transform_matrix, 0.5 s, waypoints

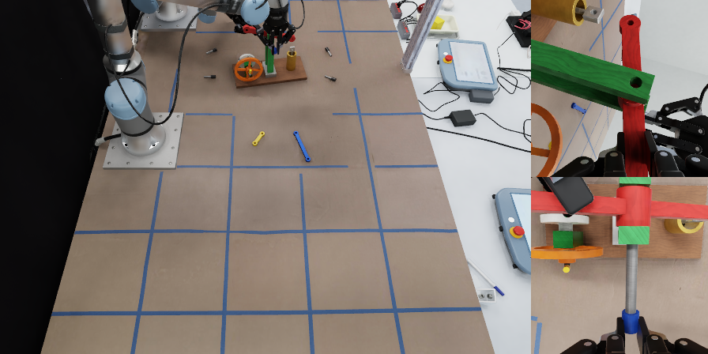R 468 -132 200, 0 -4 -100, 99 16 -1, 16. L 402 -27 206, 65 -73 -20, 34 5 94, 20. Camera 426 -1138 1018, 0 51 -86, 100 -1 0
right matrix: -0.164 0.986 -0.002 0.468 0.986 0.164 -0.038 -0.132 -0.037 -0.008 -0.999 0.200; gripper: 0.016
left matrix: 0.675 0.341 0.655 0.402 0.683 0.048 -0.729 -0.027 -0.280 0.939 -0.201 0.206; gripper: 0.020

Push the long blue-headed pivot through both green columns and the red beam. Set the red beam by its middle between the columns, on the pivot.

right matrix: -0.152 0.988 -0.003 0.466 0.988 0.152 -0.025 -0.128 -0.024 -0.007 -1.000 0.200; gripper: 0.000
left matrix: 0.677 0.334 0.655 0.402 0.681 0.052 -0.730 -0.027 -0.278 0.941 -0.193 0.206; gripper: 0.000
